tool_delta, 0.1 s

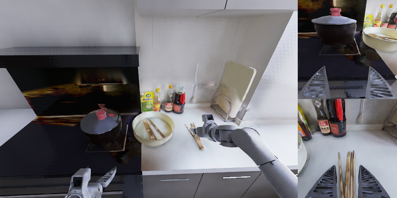R 324 590 613, -1 64 76, 100 0 1, 69. L -226 575 329, -1 50 87, 100 0 1, 119. Base. Camera 642, 0 50 87, 100 0 0

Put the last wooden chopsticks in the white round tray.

R498501503500500500501 B500500500
